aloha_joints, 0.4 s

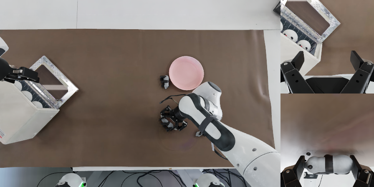R joints 11 15 4 -129 41 113 33, 366 -149 8, -52 50 -70, -69 -72 -1, 80. L joints -5 3 2 -91 -2 89 1, 556 413 325, -9 -2 -100, -1 -100 2, 88. Camera 448 -7 879, 11 0 -99, 0 -100 0
[-0.084, 0.054, 0.026, -1.584, -0.027, 1.560, 0.013, 1.00, 0.200, 0.269, 0.078, -2.252, 0.719, 1.970, 0.576, 0.91]

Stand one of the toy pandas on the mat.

[-0.084, 0.054, 0.026, -1.584, -0.027, 1.560, 0.013, 1.00, 0.288, 0.136, 0.137, -2.161, 0.510, 1.915, 0.768, 0.45]
